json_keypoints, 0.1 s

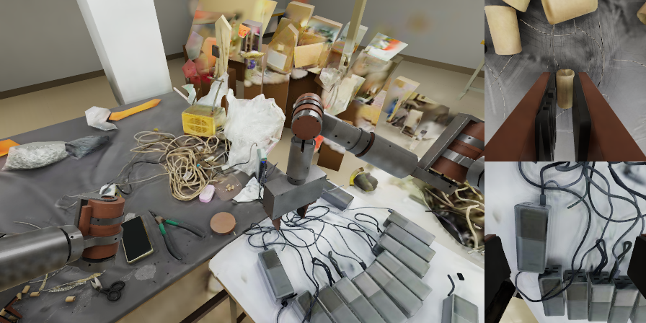R 520 -125 178, -1 0 -100, 44 -90 0, 72. L 351 589 18, -5 -4 -100, 95 -32 -4, 9. Base. Camera 152 0 691, 76 -1 -65, -2 -100 -1
{"right": {"points": [520.7, -124.7, 298.0, 500.1, -83.3, 178.0, 540.2, -166.1, 177.9]}, "left": {"points": [357.7, 593.3, 137.6, 365.2, 584.3, 17.3, 337.7, 593.6, 18.4]}, "base": [0.0, 0.0, 0.000]}

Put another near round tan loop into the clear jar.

{"right": {"points": [520.7, -124.7, 298.0, 500.0, -83.4, 178.1, 540.2, -166.1, 177.9]}, "left": {"points": [357.8, 592.6, 137.0, 361.3, 585.0, 16.8, 342.4, 591.6, 17.5]}, "base": [0.0, 0.0, 0.004]}
